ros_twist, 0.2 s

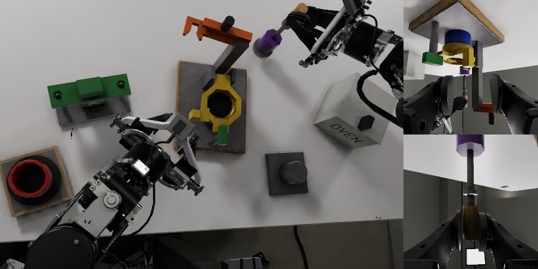R 463 -118 178, 67 60 -44, -67 74 1, 21. L 257 90 142, 62 -54 -57, 65 76 -1, 45. Camera 145 200 707, 17 -25 -95, -2 -97 25

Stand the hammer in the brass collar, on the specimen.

right_twist: {linear: {x: 0.003, y: 0.001, z: -0.001}, angular: {x: 0.00, y: 0.00, z: 0.00}}
right_gripper: {position: 0.002}
left_twist: {linear: {x: 0.000, y: 0.000, z: 0.000}, angular: {x: 0.00, y: 0.00, z: 0.00}}
left_gripper: {position: 0.045}
